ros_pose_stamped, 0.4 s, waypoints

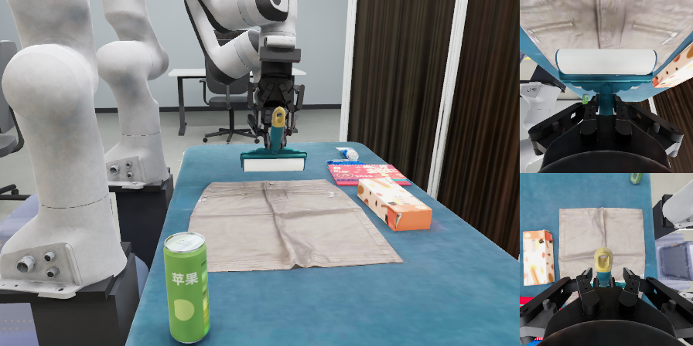R 366 46 215, -5 -30 -95, -100 -1 6, 61. L 371 76 161, 3 -79 -62, 100 4 0, 27. Camera 285 -919 408, 5 95 -31, 100 -5 0
right_pose: {position: {x: 0.3655, y: 0.0464, z: 0.2149}, orientation: {x: 0.704, y: -0.693, z: 0.087, w: 0.126}}
right_gripper: {position: 0.0612}
left_pose: {position: {x: 0.3711, y: 0.0759, z: 0.1608}, orientation: {x: 0.624, y: 0.647, z: -0.304, w: 0.315}}
left_gripper: {position: 0.0268}

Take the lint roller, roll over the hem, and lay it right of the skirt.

right_pose: {position: {x: 0.3683, y: 0.0410, z: 0.2028}, orientation: {x: 0.703, y: -0.697, z: 0.085, w: 0.111}}
right_gripper: {position: 0.0214}
left_pose: {position: {x: 0.3707, y: 0.0749, z: 0.1616}, orientation: {x: 0.624, y: 0.647, z: -0.304, w: 0.315}}
left_gripper: {position: 0.0000}
